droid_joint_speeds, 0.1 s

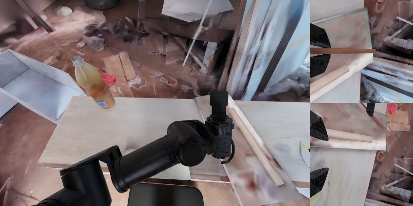R joints -80 -129 108 -134 -67 19 11, 283 -446 156, 63 20 -75, 30 -95 0, 56. L joints -28 1 -62 -91 71 23 58, 428 -223 67, 62 -40 -67, -22 -91 35, 13. Camera 170 24 560, 55 8 -83, 7 -100 -6

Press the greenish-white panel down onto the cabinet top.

[0.01, 0.00, 0.01, -0.01, 0.00, -0.02, -0.01, 0.40, -0.15, -0.01, -0.19, 0.10, 0.13, -0.17, 0.02, 1.00]
